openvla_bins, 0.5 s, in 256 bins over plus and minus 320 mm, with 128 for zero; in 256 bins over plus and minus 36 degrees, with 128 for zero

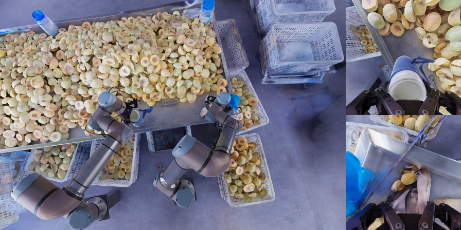R 331 -63 1383, 9 12 99, -85 53 1, 70. L -248 7 1165, 25 28 93, 28 -94 21, 83. Camera 1354, 0 -22 -98

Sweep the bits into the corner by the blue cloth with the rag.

130 128 128 129 128 125 203 130 128 130 128 128 128 124
